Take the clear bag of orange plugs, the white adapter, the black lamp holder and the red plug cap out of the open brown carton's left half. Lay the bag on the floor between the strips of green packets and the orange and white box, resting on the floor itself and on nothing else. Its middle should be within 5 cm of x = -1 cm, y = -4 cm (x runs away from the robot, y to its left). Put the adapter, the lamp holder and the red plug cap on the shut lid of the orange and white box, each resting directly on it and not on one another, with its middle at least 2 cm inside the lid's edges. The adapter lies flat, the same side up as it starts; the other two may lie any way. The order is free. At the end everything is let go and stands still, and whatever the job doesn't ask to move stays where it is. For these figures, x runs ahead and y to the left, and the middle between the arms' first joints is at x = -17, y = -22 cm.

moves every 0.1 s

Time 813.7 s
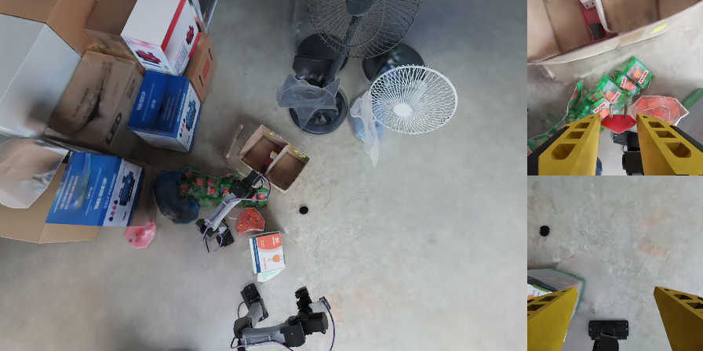C577 R555789167542588523545501411093 L480807299511597520561510421040

L532473450511516481490
L532473447508519481490
L532475443506522482490
L533476440504525482490
L534477436502528482490
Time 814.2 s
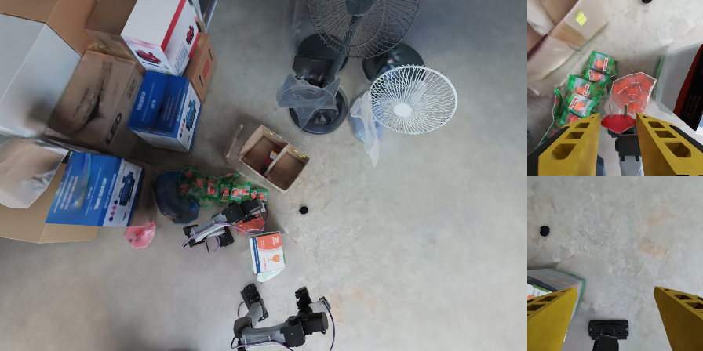C577 R555789167542588523545501411093 L482803269522597514528508404040

L535476434500530482490
L536476431498532482490
L537475428496532482490
L538471424493532481490
L539470421491530482490
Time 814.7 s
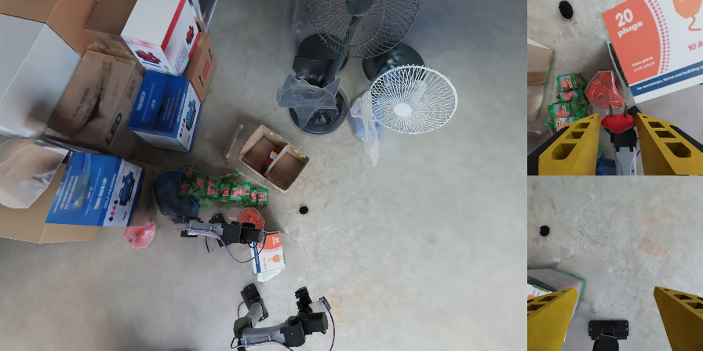C577 R555789167542588523545501411093 L483800239525597498475505403040

L539472418490528484490
L538482429491520487490
L536489439491513489490
L534500458494504495490
L535506469497499499490
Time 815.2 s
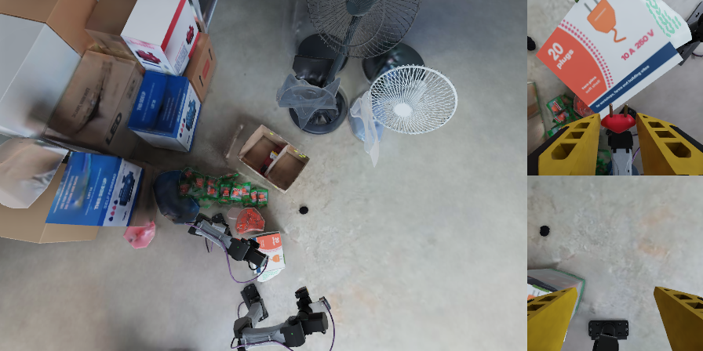C577 R555789167542588523545501411093 L485802221515599493449502414040

L533508476497497499490
L528509481498496499490
L523506484497497498490
L521507485497497498490
L519508486498497499490
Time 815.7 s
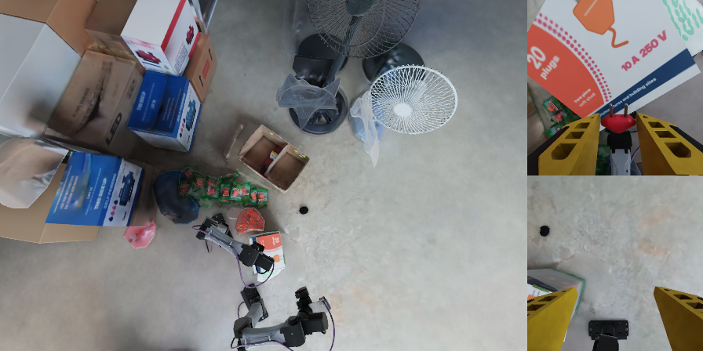C577 R555789167542588523545501411093 L489808218506600498449501414040

L518509487498497499490
L516506488497497498490
L515503489497497496490
L515500489496497495490
L515500489496497495490
L515500489496497495490
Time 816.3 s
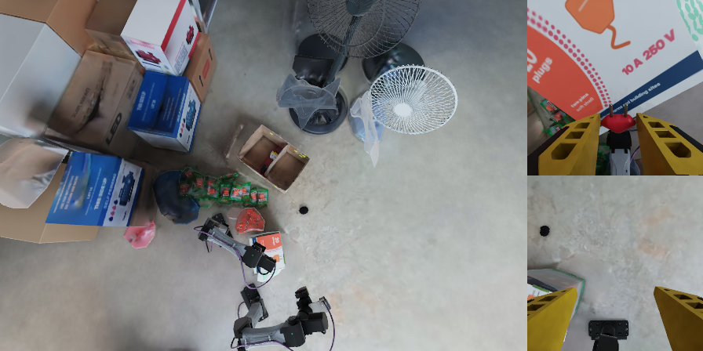C577 R555789167542588523545501411093 L489810218502600500450501414040

L515500489496498495490
L515499489496498495490
L515498489496499494490
L514497490495499494490
L514496491495500493490
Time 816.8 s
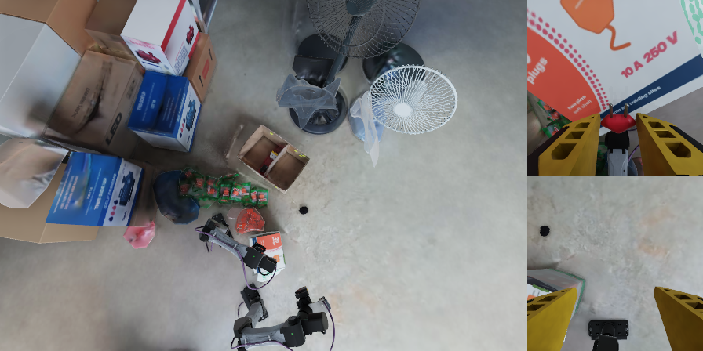C577 R555789167542588523545501411093 L489811217501600500451501413040

L515496492495500493490
L514496493496500493490
L511496494497500494490
L507497496498500496490
L504498499
